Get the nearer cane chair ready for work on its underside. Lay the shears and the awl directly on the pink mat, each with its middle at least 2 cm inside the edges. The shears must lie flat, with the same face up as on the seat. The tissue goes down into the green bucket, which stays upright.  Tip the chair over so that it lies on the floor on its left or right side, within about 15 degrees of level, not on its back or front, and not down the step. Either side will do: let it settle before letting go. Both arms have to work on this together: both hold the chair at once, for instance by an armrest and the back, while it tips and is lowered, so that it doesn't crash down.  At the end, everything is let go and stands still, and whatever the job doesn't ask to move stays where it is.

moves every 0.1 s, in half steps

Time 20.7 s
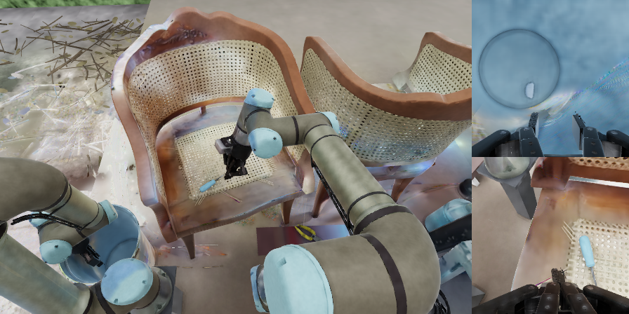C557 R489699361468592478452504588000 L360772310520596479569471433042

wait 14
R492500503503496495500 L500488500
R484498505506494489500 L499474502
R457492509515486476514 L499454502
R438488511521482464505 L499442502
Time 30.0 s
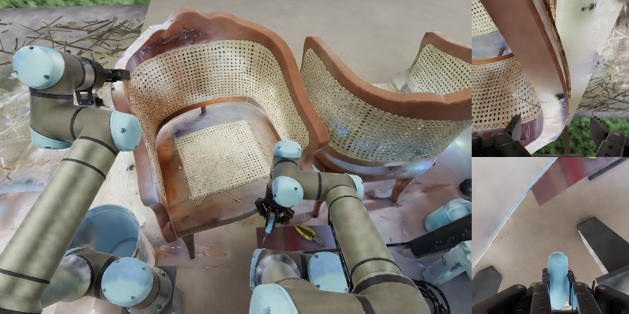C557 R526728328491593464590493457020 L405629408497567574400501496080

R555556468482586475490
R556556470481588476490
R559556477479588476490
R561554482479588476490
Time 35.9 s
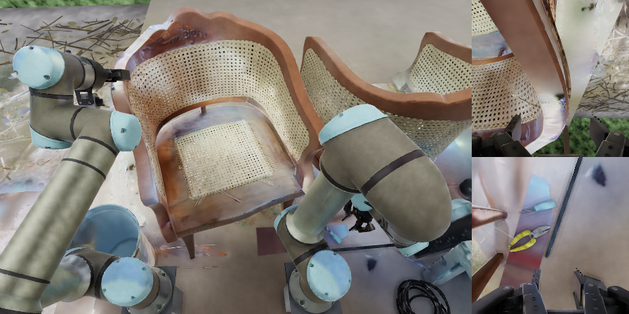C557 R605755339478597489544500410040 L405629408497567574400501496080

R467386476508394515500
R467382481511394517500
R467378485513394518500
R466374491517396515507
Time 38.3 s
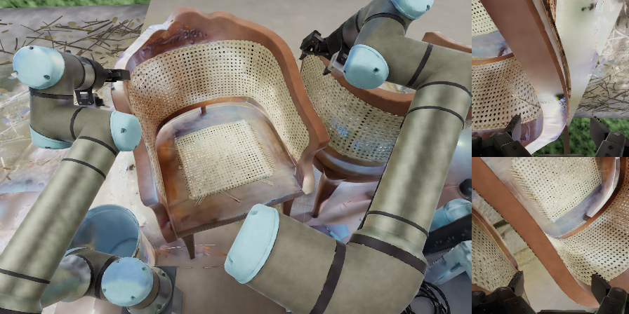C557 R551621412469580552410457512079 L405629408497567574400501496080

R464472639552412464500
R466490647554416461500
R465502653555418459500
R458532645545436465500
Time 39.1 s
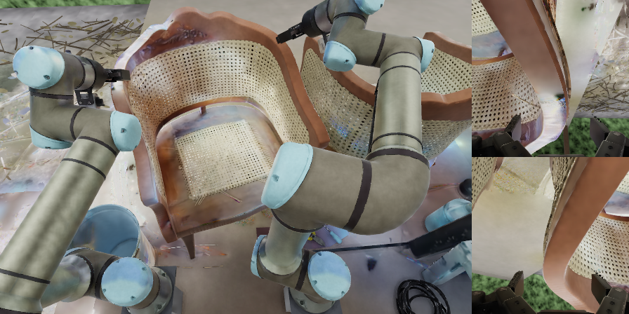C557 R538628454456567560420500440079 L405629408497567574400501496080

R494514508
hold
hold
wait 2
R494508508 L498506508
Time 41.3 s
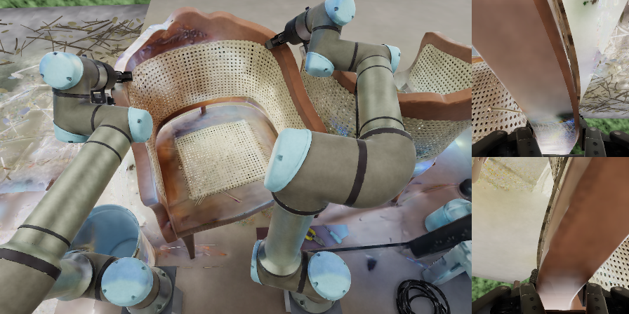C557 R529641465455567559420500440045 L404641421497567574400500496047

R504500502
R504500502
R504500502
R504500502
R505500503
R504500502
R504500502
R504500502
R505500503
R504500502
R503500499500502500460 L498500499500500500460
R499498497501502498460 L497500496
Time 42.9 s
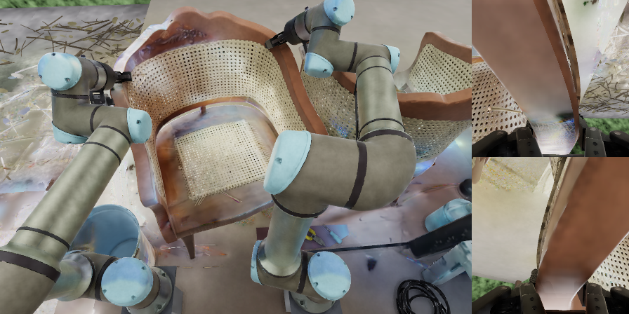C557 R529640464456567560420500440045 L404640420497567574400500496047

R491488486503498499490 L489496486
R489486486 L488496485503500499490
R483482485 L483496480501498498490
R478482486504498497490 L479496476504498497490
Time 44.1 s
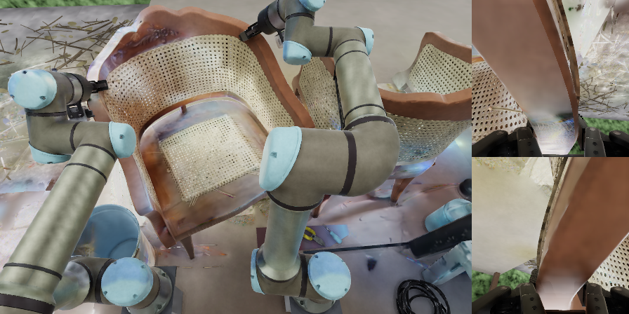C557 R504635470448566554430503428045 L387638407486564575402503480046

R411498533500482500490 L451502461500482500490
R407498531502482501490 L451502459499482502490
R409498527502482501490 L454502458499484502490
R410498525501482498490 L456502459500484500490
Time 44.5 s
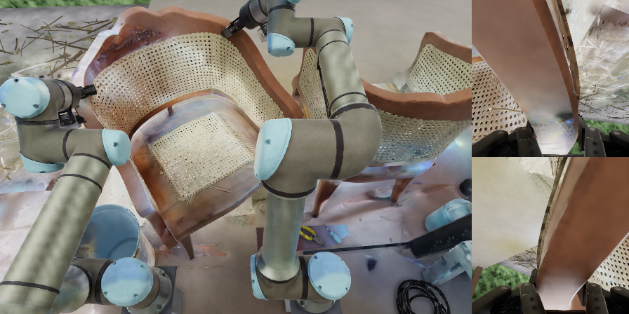C557 R488634475442565548438504421045 L379638400478564574405502470046

R424502526498484499490 L464504470498486499490
R436508528498486499490 L473506479498486499490
R460514529497492501490 L485508499496492500490
R473518531497494501490 L489510508495494502490
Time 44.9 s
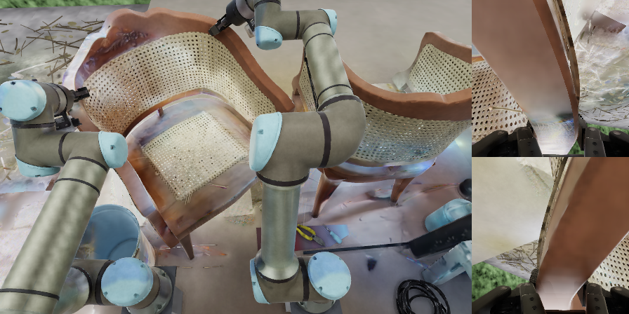C557 R478636481439566543444503417045 L374639397473565571407502463046

R490520528 L498510517
R496518525 L501508519
R501514519497500501490 L504508518497500501490
R502512517 L503508515
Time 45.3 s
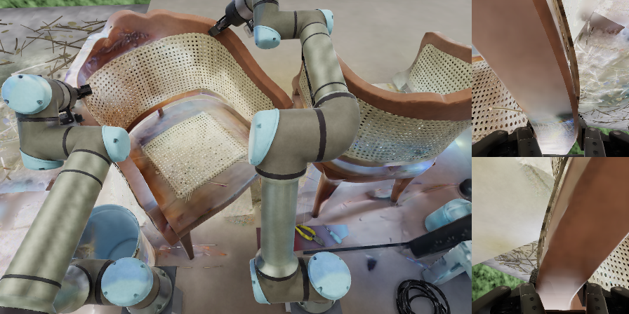C557 R477639485438567542445501416045 L374640400472566570408501462046

R500506509497500501517 L503506508497500501517
R501502503498500499517 L501504503497500501517
R500500500500500500517 L501502498497500501517
R498498499500500500514 L500500500500500500512
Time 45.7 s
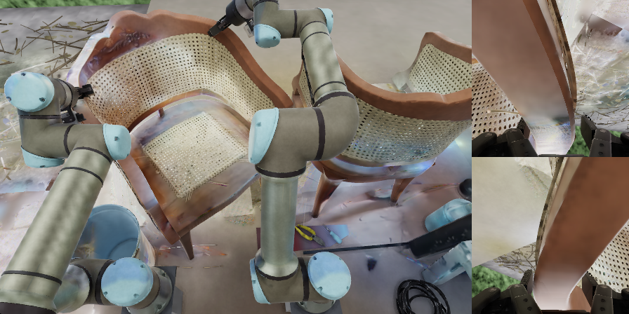C557 R477640486438567541445500417061 L374641401471567568408500461062

hold
hold
hold
hold
R501504503500500500494 L500502504498502499494
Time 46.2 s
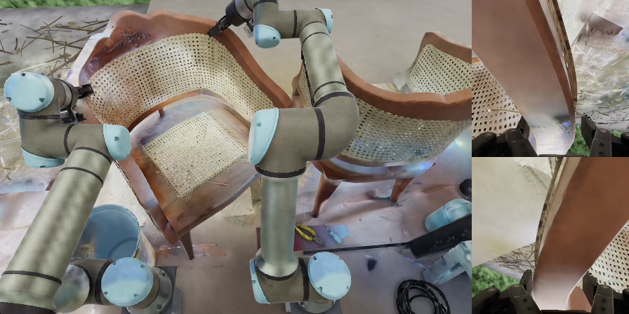C557 R477640485438567541445500417061 L374641401471567569408500461062

R503508506498500499494 L502504510496502498494
R503508506498500499488 L500502509497502501488
R503508504498500499493 L500500504500500500493
R501504503500500500487 L497498501502500501487
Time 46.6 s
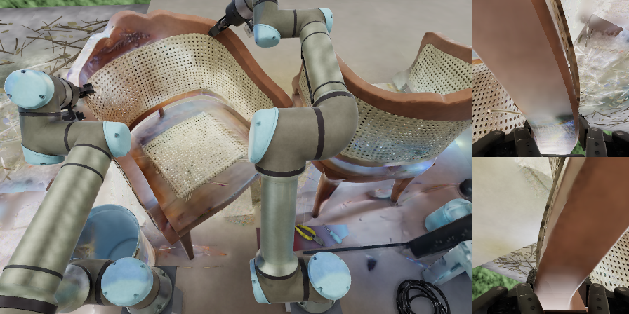C557 R477641486438568541445500417050 L374641402472568568407500462050

R501504503502500501493 L500498500502500501493
R504504502502500501460 L500498500502500501460
R504504500499500502460 L503498499500500500460
R506502501499500502460 L504496500500500500460
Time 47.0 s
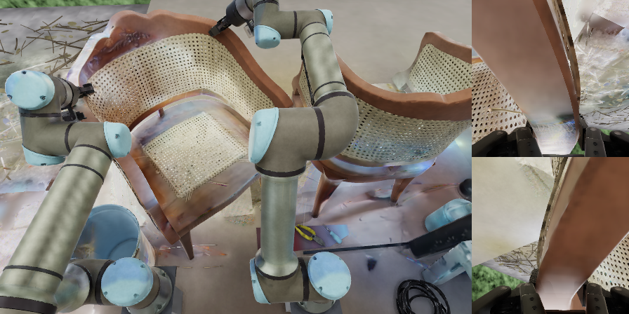C557 R477640486438567541445500417045 L375641402472567569407500462047

R509502500499500502460 L507494499500500500460
R511500501 L512490499
R515500501 L515488501502502501490
R521498502 L519484503
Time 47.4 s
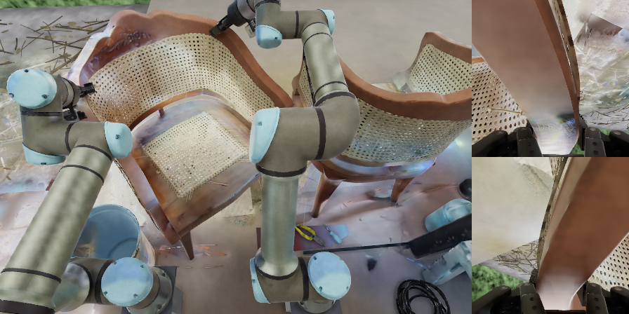C557 R478640486437566541445499416045 L376640402471567568408499462046

R523498503499502502490 L522482505501502503490
R531496505 L527478509
R537496506500504504490 L530476516501504503490
R544496511501506503490 L528478533501508503490
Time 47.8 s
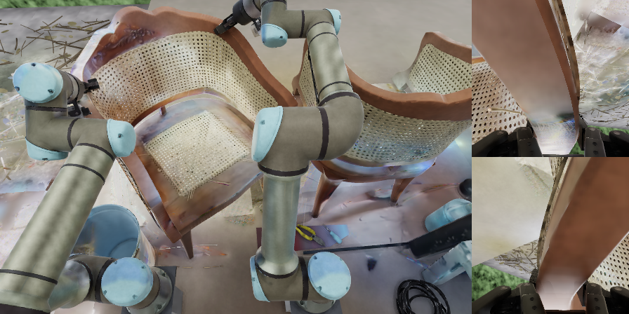C557 R482639486436565541445498417044 L379637403470567568407497462046

R548496516501508503490 L524480544501510503490
R552500522500512500490 L518486566502514501490
R552500525500514500490 L514490577503516499490
R555502529500518500490 L512496590503518499490
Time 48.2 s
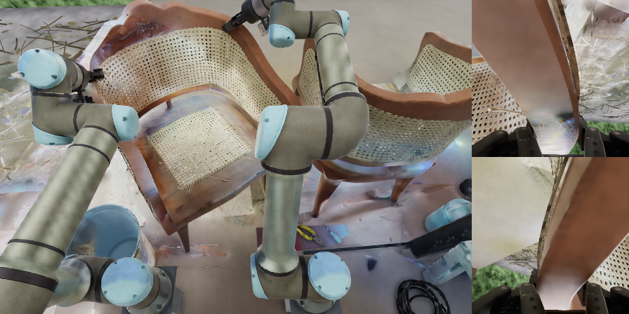C557 R491638490439564546438498421045 L381635415475566571405496470046

R557502530500518500490 L515496593500518500490
R559504529500518500490 L517496597500518500490
R560504527500518500490 L519496598501520498490
R560504524500518500490 L523496595501520498490
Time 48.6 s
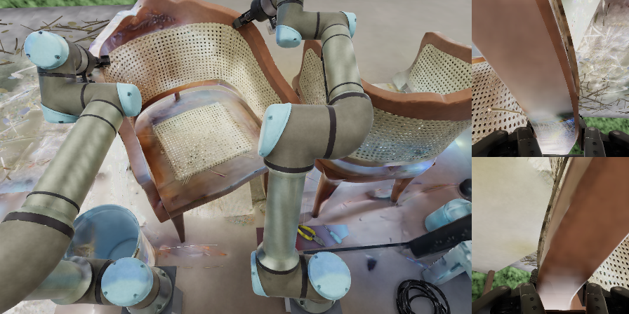C557 R501638495444564553430498428045 L384635432482566573402496480046

R559504521498518499490 L525496592501520498490
R553504516498516499490 L525494578501516498490
R545504514498514499490 L522496566503514499490
R531504509500510500490 L517496545503510499490
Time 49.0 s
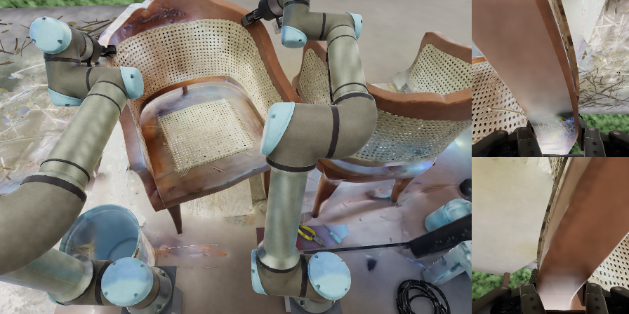C557 R509638498449564557424498435044 L387635446489566574401496489046

R523504508500506500490 L516496531502508501490
R512504502 L511496514
R509504500 L510496507
R506504501 L508496502
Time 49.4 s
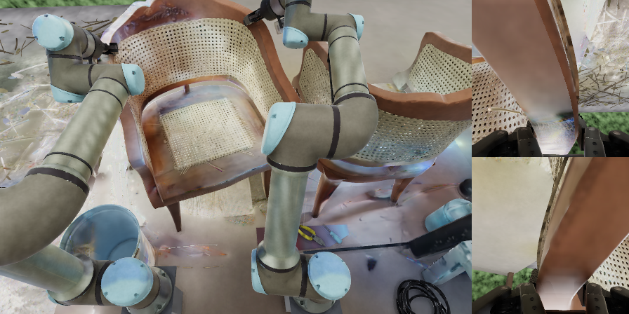C557 R511638498450564559423498436045 L387635448490566574401495491046

R506504501 L508496502
R506504501 L508496502
R506504501 L508496502
R506504501 L508496502
R506504501 L508496502
R506504501 L508496502
R506504501 L508496502
R506504501 L508496502
R506504501 L508496502
R506504501 L508496502
R507502504 L508496506
R511500506498502499490 L510496512
R517500507498504499490 L512496520501506498490
R521500507500506500490 L516496526501506498490
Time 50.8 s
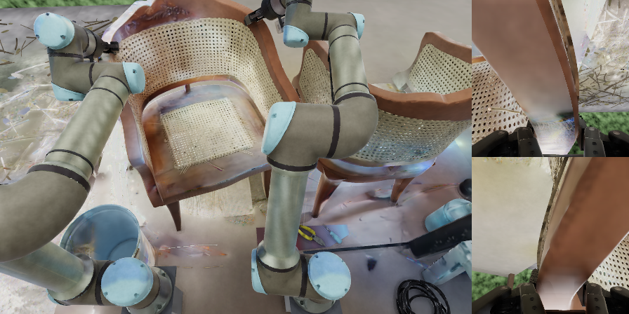C557 R512638499451564558422497437044 L388635450491566575400496492045

R528500508500508500490 L519496537501510498490
R532500508500510500490 L521496542501510498490
R541500508500512500490 L528496555501514498490
R545500510500512500490 L529496560500514500490
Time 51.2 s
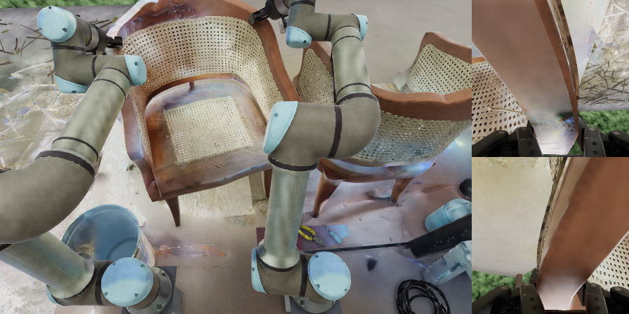C557 R517638500454564561419497442044 L391635458496566575400496498045

R554500510500516500490 L536496575500516500490
R558500510501516498490 L541496582500518500490
R566500507500520500490 L549496588501520498490
R566500507500518500490 L551494588501520498490
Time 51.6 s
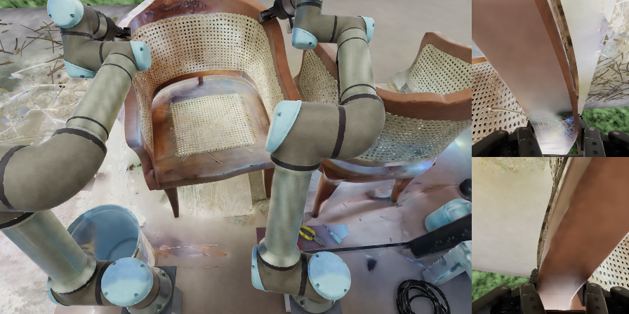C557 R527638502461564566413497450044 L396635473503566575400496508045

R568500504500520500490 L554494587503520499490
R568500504501518498490 L556496588503520499490
R568500499501518498490 L560496585502520501490
R568502499500518500490 L562496584500520500490
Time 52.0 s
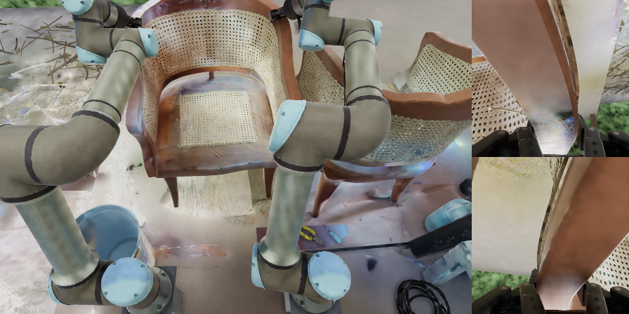C557 R538638502468564570408498460044 L405635489511566574402496519045

R567500497500520500490 L564496581500520500490
R565502496498520499490 L565498579501520498490
R555504499498516499490 L556500570501518498490
R544504502498514499490 L548504563499516497490
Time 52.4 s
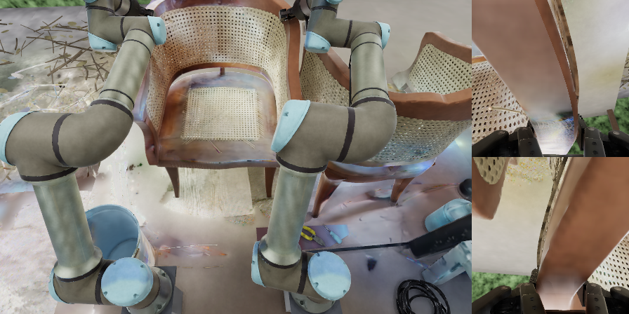C557 R547638502476564573405498470044 L414634501519566573404496528045

R522508509498510499490 L525512551499512497490
R509510514497508496490 L513518545497508496490
R495510518 L498520530
R489510517497502496490 L494520524
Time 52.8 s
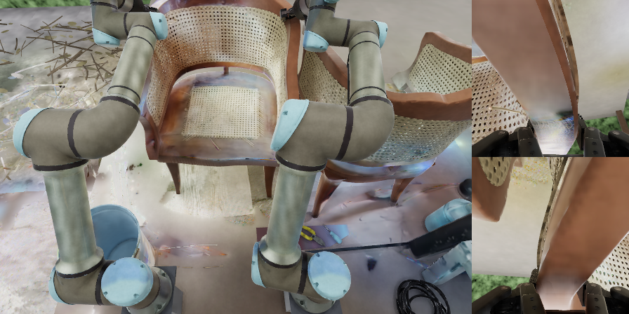C557 R549639504480565573403499475044 L416638510523567571406498533045

R488508514 L493516514499502497490
R491508513496500498490 L494512512
R494504508498500499536 L497508505497502496536
R494502503498500499536 L496506503498500499535
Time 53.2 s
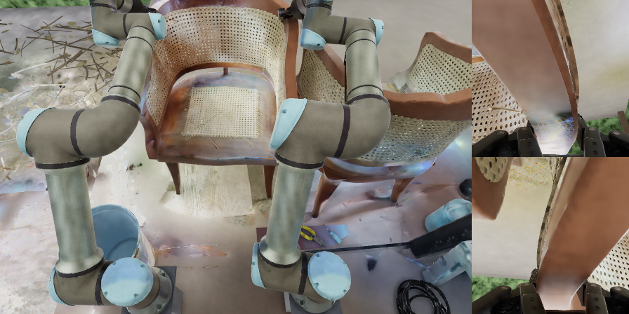C557 R548640506481567572403499475047 L415640512525567570406499534049

R496500500500500500536 L497504501498500499535
R496500498500500500529 L497502501500500500528
R500500500500500500517 L499500502500500500516
R500500500500500500505
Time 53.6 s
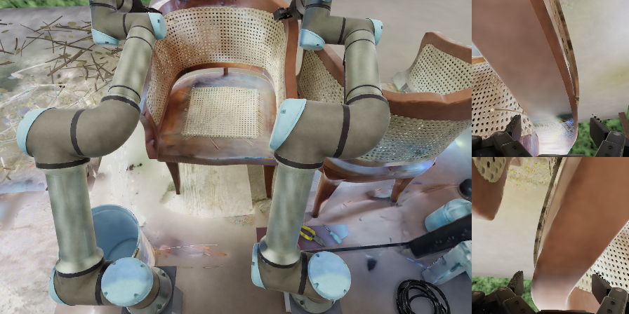C557 R547640506481567572403499475080 L415640512525567570406499534080

hold
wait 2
L497490489
L494482481
L488464462
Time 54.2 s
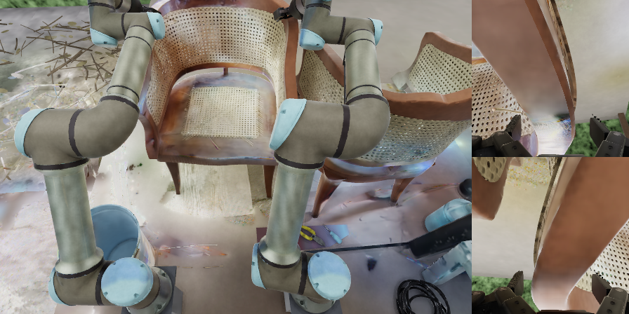C557 R547640506481567572403499475080 L414639511525567570406500534080

L484452453
L477434423
L476422399498496499500
L480428361495490502500
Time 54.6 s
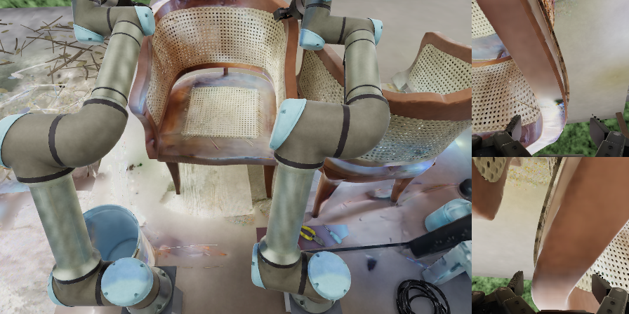C557 R547640506481567572403499475080 L410628496524568569405500532080

L486442340492484503500
L499470324492480503500
L507486321492478503500
L513510322495476502500
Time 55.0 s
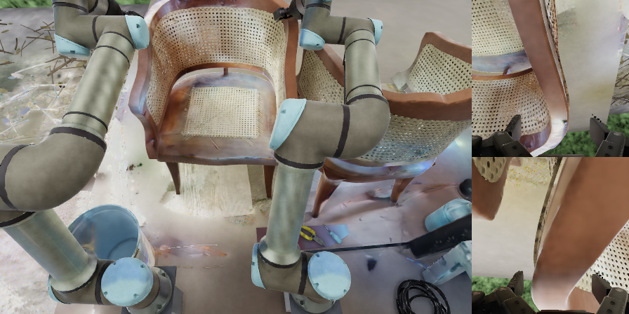C557 R547640506481567572403499475080 L409623464514572568402500520080

L514522325496476503500
L517548333502478501500
L519564341504480500500
L516584409505484498500
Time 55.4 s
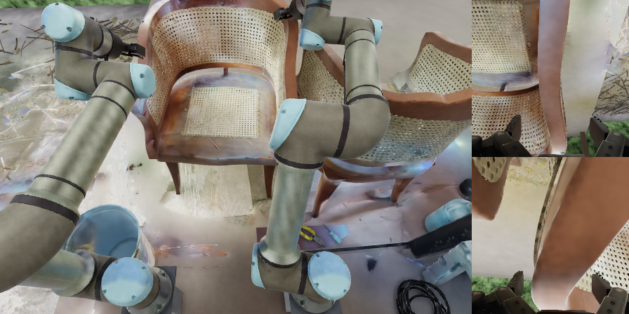C557 R547640506481567572403499475080 L411631438505572569400499508080

L513588475504490497500
L505570525
L505546525
L502518517
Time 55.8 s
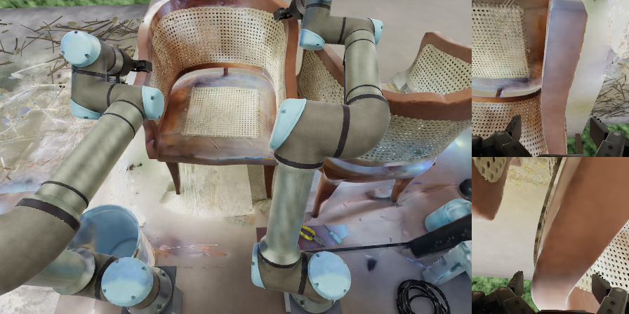C557 R547640506481567572403499475080 L413644436502571570400500503080

L501506507
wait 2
R505502503 L501508507
R511506506498500499500 L501516516
R511504506 L502534535
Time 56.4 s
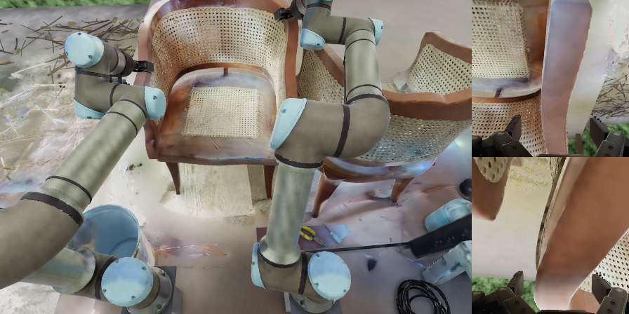C557 R548641506481567572403499475080 L413647439502571570400500503080

R505502503 L502548548
R503500499498502499491 L501548550498500499491
R503502499498502499491 L501540541497500501491
R502500501498500499482 L500528530499500502483
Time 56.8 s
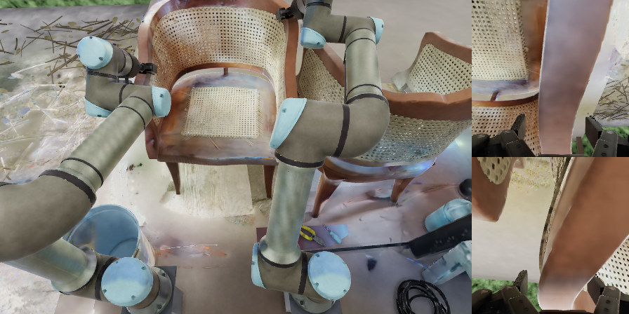C557 R549641507482568571403500476071 L413655447502572569400500503071

R499500502500500500491 L501522523500500500491
R500500500500500500485 L502510513503500499485
R501500498500500500493 L502504505501500498493
R501500498501500498488 L500500500502500501487
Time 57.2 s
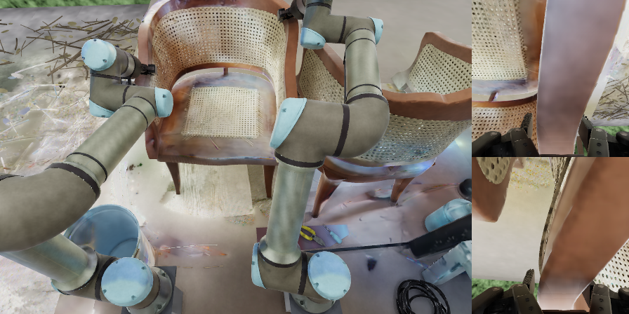C557 R549641507482568571403500476055 L414657449502572570400500503056

R500496500503500499493 L500498500502500501493
R500496500503500499487 L500500500502500501487
R500498500502500501493 L503498499503500499494
R501500498502500501494 L503498499500500500494
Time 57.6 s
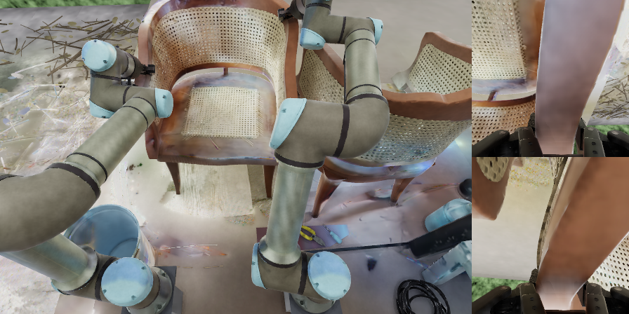C557 R548641507482567572403500475045 L413657449502571570400500503044

R504502500
R504502500
R504502500
R504502500
R504502500
R504502500
R504502500
R504502500
R504502500
R504502500
R504502500
R504502500
